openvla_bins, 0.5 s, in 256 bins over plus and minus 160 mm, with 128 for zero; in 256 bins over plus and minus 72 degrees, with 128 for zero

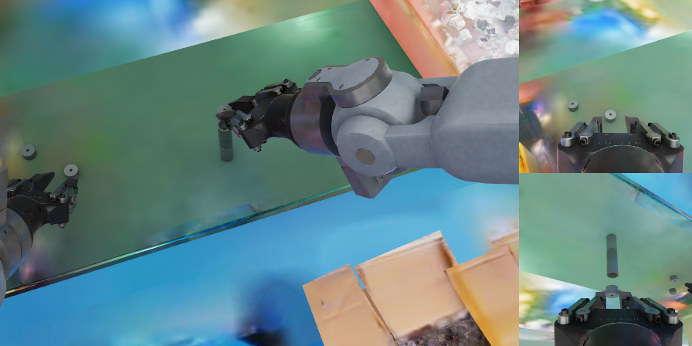R -41 -78 936, -54 -11 83, -67 66 -35, 18. L -259 7 974, 11 -32 94, 99 13 -7, 32. Camera 911, 0 -47 -88

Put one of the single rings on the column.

127 133 136 128 128 128 26 127 128 132 128 128 128 82
